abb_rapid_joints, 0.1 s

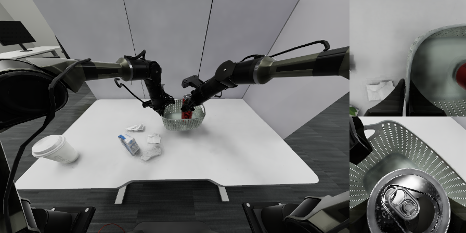R joints 22 102 -72 28 36 -48, 389 -79 165, 37 47 -80, 78 -62 -1, 55. L joints -33 120 -102 -1 67 -33, 383 45 123, 10 -11 -99, 5 -99 11, 2. Camera 12 -13 453, 73 -1 -69, -2 -100 0
T_ROB_R: MoveAbsJ [21.9,101.6,-72.1,27.9,36.1,-48.5], vmax, fine, tool0;
T_ROB_R: g_MoveTo 55.4;
T_ROB_L: MoveAbsJ [-33.1,119.9,-102.0,-1.1,66.7,-33.4], vmax, fine, tool0;
T_ROB_L: g_MoveTo 2.2;

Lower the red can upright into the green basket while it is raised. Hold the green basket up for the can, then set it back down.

T_ROB_R: MoveAbsJ [21.7,102.5,-71.0,27.8,34.4,-48.3], vmax, fine, tool0;
T_ROB_R: g_MoveTo 48.9;
T_ROB_L: g_MoveTo 0.0;
